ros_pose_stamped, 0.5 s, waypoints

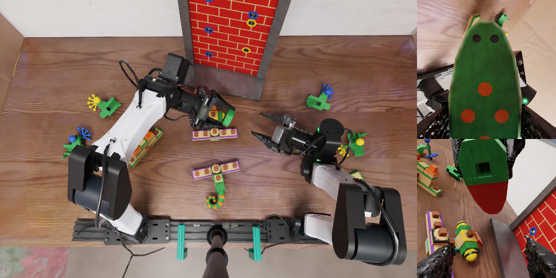R 293 -121 178, 44 89 -9, 75 -32 58, 55. L 303 -23 216, -14 -89 -43, 61 -42 67, 49. Camera 0 21 873, 34 1 -94, 0 -100 -1
right_pose: {position: {x: 0.2927, y: -0.1214, z: 0.1780}, orientation: {x: -0.477, y: -0.562, z: -0.656, w: 0.164}}
right_gripper: {position: 0.0546}
left_pose: {position: {x: 0.3032, y: -0.0226, z: 0.2156}, orientation: {x: 0.812, y: 0.238, z: -0.227, w: 0.481}}
left_gripper: {position: 0.0493}

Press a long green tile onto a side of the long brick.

right_pose: {position: {x: 0.2742, y: -0.1837, z: 0.1634}, orientation: {x: -0.648, y: -0.521, z: -0.543, w: 0.114}}
right_gripper: {position: 0.0530}
left_pose: {position: {x: 0.3350, y: -0.0033, z: 0.1701}, orientation: {x: 0.954, y: 0.139, z: -0.019, w: 0.266}}
left_gripper: {position: 0.0386}
